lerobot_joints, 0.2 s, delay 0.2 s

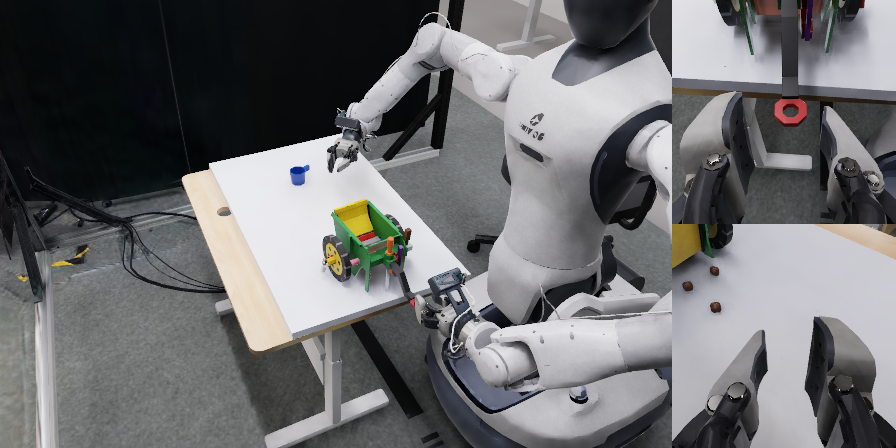R joints -76 3 19 -70 -45 -38 -66, 344 -493 123, 73 65 -21, 67 -75 0, 24. L joints 39 -42 4 -86 52 -30 29, 369 52 108, 9 -96 -25, -100 -9 -1, 42. Camera 880 695 971, -32 -71 -63, -91 41 0
{"right_j1.pos": -76.4, "right_j2.pos": 3.4, "right_j3.pos": 19.1, "right_j4.pos": -69.8, "right_j5.pos": -44.7, "right_j6.pos": -38.1, "right_j7.pos": -65.7, "right_grip.pos": 19, "left_j1.pos": 39.2, "left_j2.pos": -41.9, "left_j3.pos": 3.9, "left_j4.pos": -86.3, "left_j5.pos": 52.2, "left_j6.pos": -30.5, "left_j7.pos": 28.7, "left_grip.pos": 33}

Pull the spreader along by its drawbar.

{"right_j1.pos": -76.4, "right_j2.pos": 3.4, "right_j3.pos": 19.1, "right_j4.pos": -69.8, "right_j5.pos": -44.7, "right_j6.pos": -38.1, "right_j7.pos": -65.7, "right_grip.pos": 19, "left_j1.pos": 38.6, "left_j2.pos": -45.2, "left_j3.pos": 4.9, "left_j4.pos": -85.5, "left_j5.pos": 51.3, "left_j6.pos": -28.8, "left_j7.pos": 21.8, "left_grip.pos": 33}
